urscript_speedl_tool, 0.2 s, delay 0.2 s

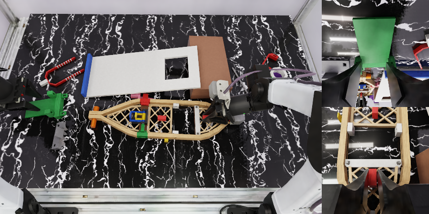R 153 687 309, -88 48 1, 1 0 100, 13. L -390 670 349, 15 99 5, -10 -3 99, 41. Camera 724, 1 89 45, 100 -1 0

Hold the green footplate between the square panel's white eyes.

speedl(in_tool([0.000, 0.000, 0.000, 0.00, 0.00, 0.00]), a=5) # right
rq_move(255) # right
speedl(in_tool([0.000, 0.000, 0.000, 0.00, 0.00, 0.00]), a=5) # left
rq_move(133) # left
